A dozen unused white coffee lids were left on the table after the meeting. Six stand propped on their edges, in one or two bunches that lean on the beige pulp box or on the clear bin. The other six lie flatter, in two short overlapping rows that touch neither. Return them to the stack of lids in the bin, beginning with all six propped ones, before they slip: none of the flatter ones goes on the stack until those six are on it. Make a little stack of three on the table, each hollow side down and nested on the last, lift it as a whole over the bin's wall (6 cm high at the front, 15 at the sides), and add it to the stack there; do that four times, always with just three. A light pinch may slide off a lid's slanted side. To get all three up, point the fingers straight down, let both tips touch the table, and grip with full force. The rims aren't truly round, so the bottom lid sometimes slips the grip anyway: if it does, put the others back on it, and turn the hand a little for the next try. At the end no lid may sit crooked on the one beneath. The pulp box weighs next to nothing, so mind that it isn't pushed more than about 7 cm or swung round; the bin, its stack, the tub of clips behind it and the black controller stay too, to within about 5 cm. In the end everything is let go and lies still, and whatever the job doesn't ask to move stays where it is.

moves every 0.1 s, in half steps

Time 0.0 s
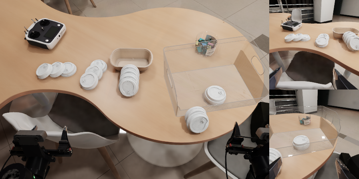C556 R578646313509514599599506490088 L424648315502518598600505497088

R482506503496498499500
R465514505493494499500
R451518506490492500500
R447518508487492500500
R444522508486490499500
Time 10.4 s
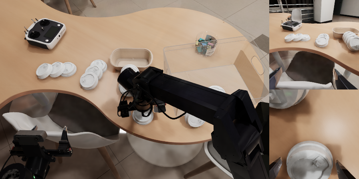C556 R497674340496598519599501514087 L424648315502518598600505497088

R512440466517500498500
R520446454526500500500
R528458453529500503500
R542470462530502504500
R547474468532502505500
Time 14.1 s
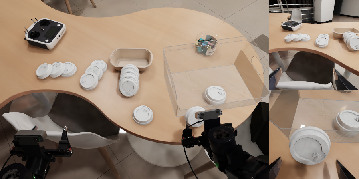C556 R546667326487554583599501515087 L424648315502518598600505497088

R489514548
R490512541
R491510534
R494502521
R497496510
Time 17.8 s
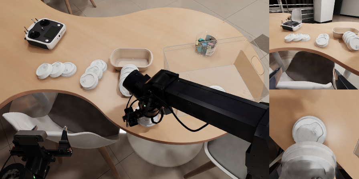C556 R501663331493597521594500533079 L424648315502518598600505497088

R489510517478492492490
R489512520479494494490
R495512512481494492490
R498508509484496495490
R501508506485496496490
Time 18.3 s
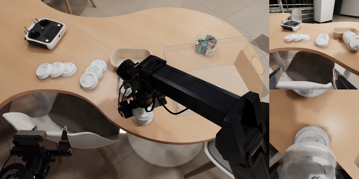C556 R498665337496599510593500536079 L424648315502518598600505497088

R503506505488496495490
R502506504488496495490
R502506504488496495490
R503506505488496495490
R506504499490498497490
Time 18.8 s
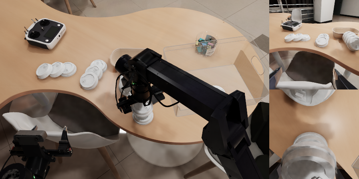C556 R497666341498600504593500538079 L424648315502518598600505497088

R505502494493498499490
R505502491
R504502493
R502500494
R501498496
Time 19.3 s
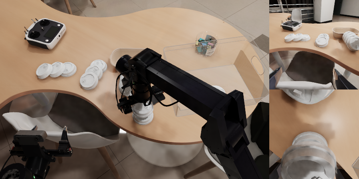C556 R497666340499600503592500538079 L424648315502518598600505497088

R503498497
R503498497
hold
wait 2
R501514496
R501530493
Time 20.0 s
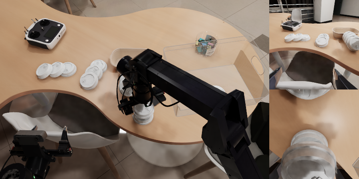C556 R498668339499600501592500538079 L424648315502518598600505497088

R495538496
R493538499
R493532502
R493526505
R493514505
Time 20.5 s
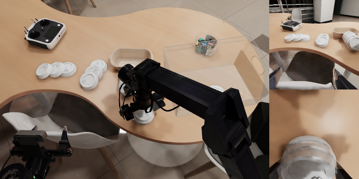C556 R498675339499600501592501539079 L424648315502518598600505497088

R496506502
R497506500500500500514
R497506500500500500510
R497504500500500500507
R497504500
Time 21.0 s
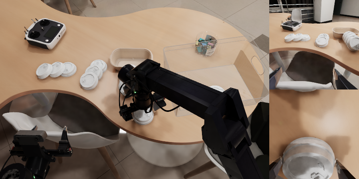C556 R498676339498600502592501539087 L424648315502518598600505497088

R498482499
R498462499
R494458508514506501500
R487462515527510502500
R480470528539512503500
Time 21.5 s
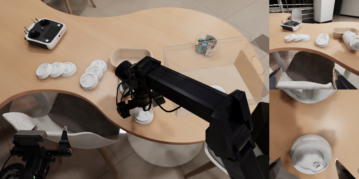C556 R496669340498599512593498536087 L424648315502518598600505497088

R477480535543514504500
R478486539543516504500
R477484541545516505500
R476482539545516505500
R476480539545516505500
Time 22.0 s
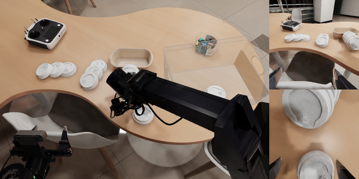C556 R490668346498591542596491526087 L424648315502518598600505497088

R478480539545516505500
R478478539546516507500
R480476538542516506500
R482476532537514505500
R488480527530512504500
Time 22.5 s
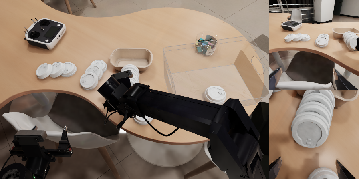C556 R485664353499574567598488514087 L424648315502518598600505497088

R495490519522510502500
R495492519517508501500
R493494518517508501500
R493492518517508501500
R492490516517508501500
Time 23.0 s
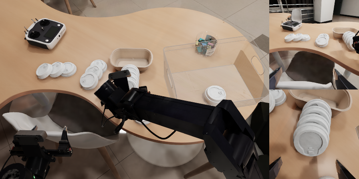C556 R483663356502566575599488508087 L424648315502518598600505497088

R497494513513506500500
R498494509510504500500
R501494506507504501500
R502496504
R503496505
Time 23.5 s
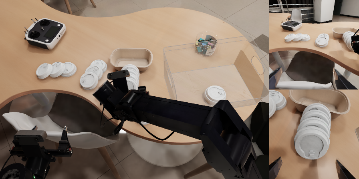C556 R483663356502563577599488507087 L424648315502518598600505497088

R503498505
hold
hold
hold
hold
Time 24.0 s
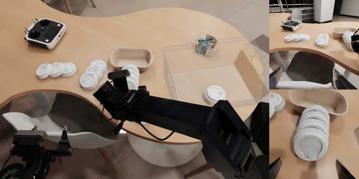C556 R483662357503562578599488505087 L424648315502518598600505497088

R501512514
R500522528
R501530540
R499528543502500501500
R498522537
